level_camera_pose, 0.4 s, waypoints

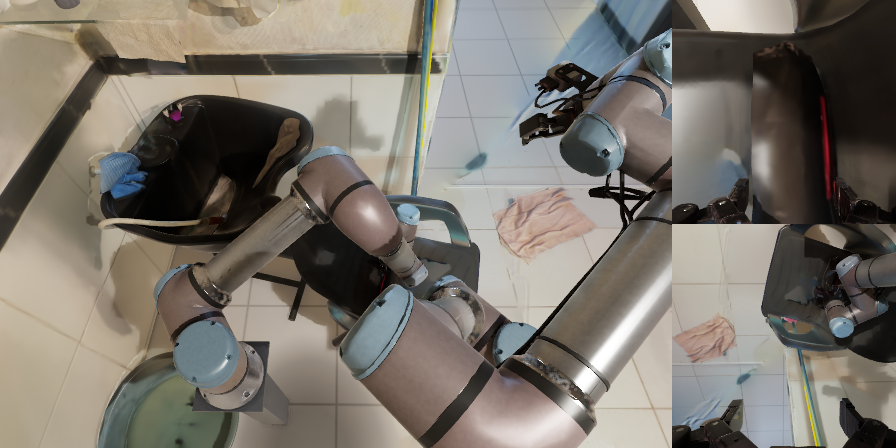R 411 571 558, -1 90 45, -100 -2 2, 88. L 188 1287 588, -5 97 -25, -95 3 30, 77. Camera 1689, -2 84 54, 100 2 0
R603643389499590545400498502088 L547822397495597475405503530077

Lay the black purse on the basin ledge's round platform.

L545778397491597477411503546036
